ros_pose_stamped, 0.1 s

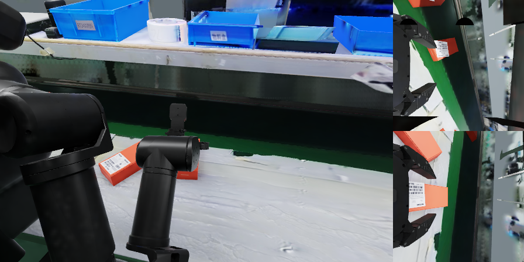R 407 -256 77, 72 26 -64, 35 -94 0, 108. L 375 347 107, 79 -21 -58, -25 -97 0, 108. Camera -160 -541 624, 73 31 -60, 39 -92 0
right_pose: {position: {x: 0.4069, y: -0.2564, z: 0.0775}, orientation: {x: -0.892, y: -0.159, z: -0.417, w: 0.074}}
right_gripper: {position: 0.1078}
left_pose: {position: {x: 0.3751, y: 0.3468, z: 0.1068}, orientation: {x: 0.882, y: -0.114, z: 0.454, w: 0.058}}
left_gripper: {position: 0.1078}

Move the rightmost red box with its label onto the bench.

right_pose: {position: {x: 0.3813, y: -0.2679, z: 0.0987}, orientation: {x: -0.888, y: -0.156, z: -0.426, w: 0.073}}
